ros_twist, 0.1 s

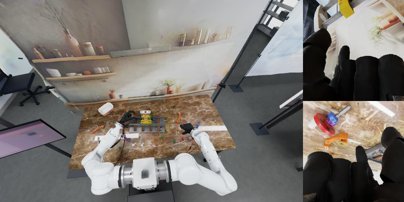R 379 -367 123, 5 54 -84, -100 9 0, 39, tips 1 -116 211, 11 -169 196, -24 -127 100, -12 -128 91, 9 -120 81. L 527 86 249, -9 -96 25, 100 -10 -1, 27, tips -25 125 203, -13 155 194, -28 125 101, -16 123 93, 2 118 87. Camera -116 -40 1262, 62 -4 -79, -9 -100 -2

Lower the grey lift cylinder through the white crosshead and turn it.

right_twist: {linear: {x: -0.051, y: -0.117, z: -0.069}, angular: {x: -0.41, y: -0.04, z: -0.03}}
right_gripper: {position: 0.042}
right_thumb: {thumb_x: 0.000, thumb_y: 0.000, thumb_z: 0.000}
right_index: {index_x: 0.000, index_y: 0.000, index_z: 0.000}
right_middle: {middle_x: 0.000, middle_y: 0.000, middle_z: 0.000}
right_ring: {ring_x: 0.000, ring_y: 0.000, ring_z: 0.000}
right_little: {little_x: 0.000, little_y: 0.000, little_z: 0.000}
left_twist: {linear: {x: 0.000, y: 0.000, z: 0.000}, angular: {x: 0.00, y: 0.00, z: 0.00}}
left_gripper: {position: 0.030}
left_thumb: {thumb_x: 0.000, thumb_y: 0.000, thumb_z: 0.000}
left_index: {index_x: 0.000, index_y: 0.000, index_z: 0.000}
left_middle: {middle_x: 0.000, middle_y: 0.000, middle_z: 0.000}
left_ring: {ring_x: 0.000, ring_y: 0.000, ring_z: 0.000}
left_little: {little_x: 0.000, little_y: 0.000, little_z: 0.000}
